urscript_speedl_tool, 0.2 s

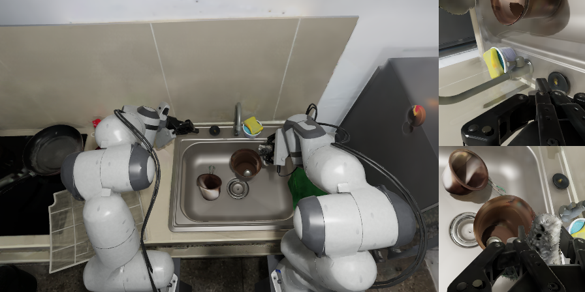R 182 1023 570, -62 71 32, 10 -34 93, 42. L -115 1049 688, 80 58 14, -59 80 9, 1. Camera 1208, -1 87 50, 100 1 0

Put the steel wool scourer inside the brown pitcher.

speedl(in_tool([0.094, -0.033, 0.089, -0.18, 0.27, 0.38]), a=5) # right
rq_move(246) # right
speedl(in_tool([0.004, 0.002, 0.000, 0.00, 0.00, 0.00]), a=5) # left
rq_move(254) # left
